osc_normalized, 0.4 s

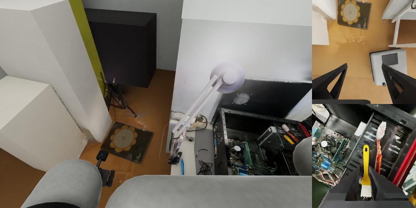R 387 -606 185, 44 12 -89, 26 -97 0, 24. L 297 317 37, 33 -6 -94, -17 -99 1, 89. Base. Camera 65 62 790, 70 0 -72, 0 -100 1

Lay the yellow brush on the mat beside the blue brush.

[0.007, -0.006, -0.027, -0.003, -0.006, 0.001, 0.48, 0.000, 0.000, 0.000, 0.000, 0.000, 0.000, -0.98, 0.000, 0.000, 0.000]
